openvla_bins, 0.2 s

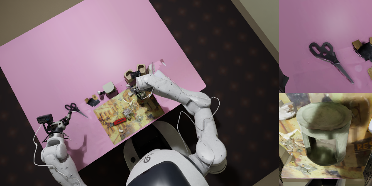R 10 -14 1136, -12 19 97, 94 -30 17, 108. L -480 124 962, -21 -74 64, 96 -26 1, 120. Camera 1202, 0 -12 -99

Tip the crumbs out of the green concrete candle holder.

126 132 138 128 127 128 228 128 128 128 128 128 128 255
